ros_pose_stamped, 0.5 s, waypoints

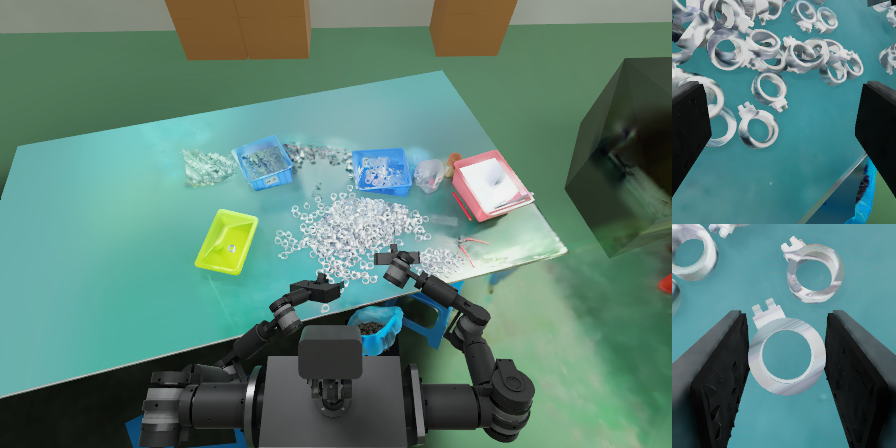R 578 -212 41, 46 3 -89, 4 -100 -1, 29. L 451 14 86, 53 -54 -66, -33 -84 43, 62. Camera -115 -24 1338, 55 2 -83, 1 -100 -2
right_pose: {position: {x: 0.5784, y: -0.2120, z: 0.0412}, orientation: {x: -0.971, y: -0.021, z: -0.238, w: 0.008}}
right_gripper: {position: 0.0288}
left_pose: {position: {x: 0.4513, y: 0.0144, z: 0.0860}, orientation: {x: 0.906, y: -0.088, z: 0.317, w: 0.266}}
left_gripper: {position: 0.0616}

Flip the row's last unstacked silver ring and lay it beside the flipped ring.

right_gripper: {position: 0.0220}
left_pose: {position: {x: 0.3959, y: 0.0363, z: 0.0443}, orientation: {x: 0.934, y: -0.233, z: 0.256, w: 0.091}}
left_gripper: {position: 0.0620}
